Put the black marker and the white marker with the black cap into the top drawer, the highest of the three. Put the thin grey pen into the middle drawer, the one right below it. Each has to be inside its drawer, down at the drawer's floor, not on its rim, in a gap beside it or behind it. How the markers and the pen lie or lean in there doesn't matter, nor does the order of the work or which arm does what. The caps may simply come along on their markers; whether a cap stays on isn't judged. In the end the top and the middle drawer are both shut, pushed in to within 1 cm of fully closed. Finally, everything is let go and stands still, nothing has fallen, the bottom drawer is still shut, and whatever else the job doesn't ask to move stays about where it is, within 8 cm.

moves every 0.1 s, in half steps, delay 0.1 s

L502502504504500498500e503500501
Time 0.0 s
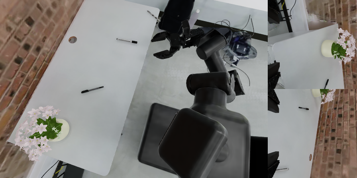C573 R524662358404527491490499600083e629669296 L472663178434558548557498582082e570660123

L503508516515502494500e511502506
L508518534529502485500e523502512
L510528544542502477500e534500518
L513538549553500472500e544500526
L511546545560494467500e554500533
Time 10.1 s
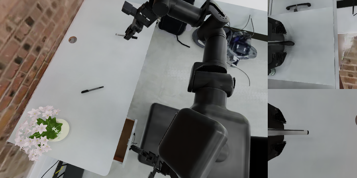C573 R488684398445583512521500598014e593625361 L499743216412517543485401508009e586667144

L535500491
L535500491
L534500492
L534500492
L526500495
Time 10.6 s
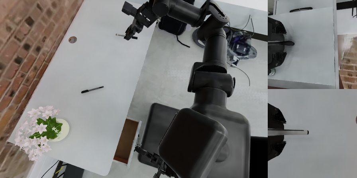C573 R489684398445583511521500598014e593625361 L506743214412517544485401508009e589665143

L528500494
L530500493
L535500491
L534500492
L535500491
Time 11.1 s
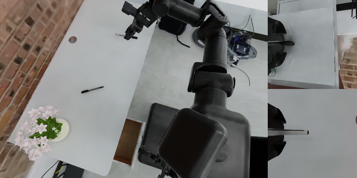C573 R488684398445583511521500598014e593625361 L513743212412517544485401508009e591662142

L534500492
L534500492e501492493
L528500494e499494492
L524500496
L523500497
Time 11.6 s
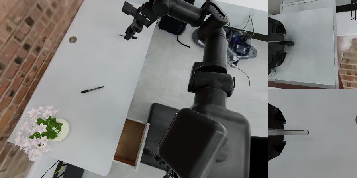C573 R488684398445583511521500598014e593625361 L519743210412517543485401508009e592660141

L526500495
L524500496
L523500497
L521500497
L518500496
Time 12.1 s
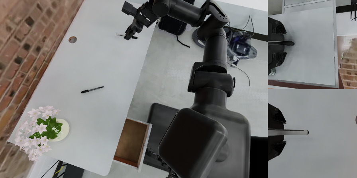C573 R488684398445583511521500598014e593625361 L523743209412517544485401508009e593659141

L516500497
L516500497
L516500497
L514500498
Re503490501 L514500498
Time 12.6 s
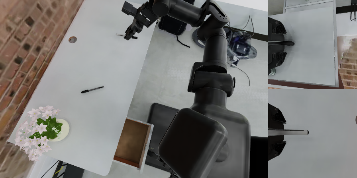C573 R488684398445583511521500598014e593625361 L525743208412517544485401508009e593659141

Re503490501 L514500498
L514500498
L514500498
L514500498
L514500498
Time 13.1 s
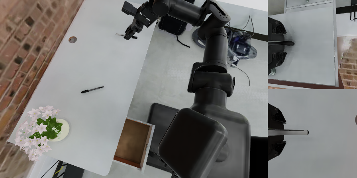C573 R488684398445583512521500598014e593624361 L527743207412517544485401508009e594658142

L514500498
L514500498
L511500500
L509500500e495500493
L507500501e495500493
